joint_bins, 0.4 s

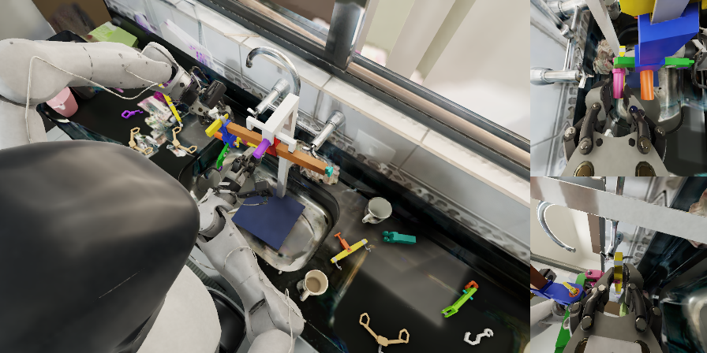R joints -45 -95 11 -75 20 5 -69, 492 141 180, 98 11 18, 19 -16 -97, 15. L joints 124 57 -91 -84 29 -36 53, 491 233 236, 24 -78 -58, -96 -9 -27, 16. Camera 149 -174 931, 35 28 -89, 62 -78 0

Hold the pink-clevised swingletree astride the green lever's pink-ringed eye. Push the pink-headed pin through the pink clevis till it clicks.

128 128 128 128 128 128 128 0 125 133 128 130 130 123 125 0
